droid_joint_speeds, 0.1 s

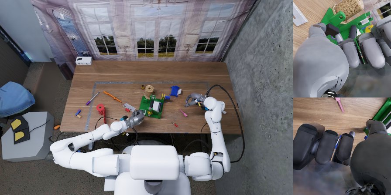R joints -57 -37 11 -126 -34 -28 77, 474 -269 181, -21 39 -90, -85 37 37, 32, tips -66 -140 233, -63 -180 234, -26 -135 139, -12 -144 129, 5 -151 122. L joints 34 75 64 -132 129 -6 -4, 453 96 90, 95 12 -29, 13 -99 2, 25, tips -68 151 218, -68 186 218, -32 147 125, -13 153 117, 9 153 118. Camera -107 31 1335, 48 0 -88, 1 -100 1

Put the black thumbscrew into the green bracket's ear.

[0.00, 0.00, 0.00, 0.00, 0.00, 0.00, 0.00, 0.67, 0.000, 0.000, 0.000, 0.000, 0.000, 0.000, 0.000, 0.000, 0.000, 0.000, 0.000, 0.000, 0.000, 0.000, 0.000, 0.02, -0.03, 0.01, 0.04, 0.03, 0.02, 0.01, 1.00, 0.000, 0.000, 0.000, 0.000, 0.000, 0.000, 0.000, 0.000, 0.000, 0.000, 0.000, 0.000, 0.000, 0.000, 0.000]
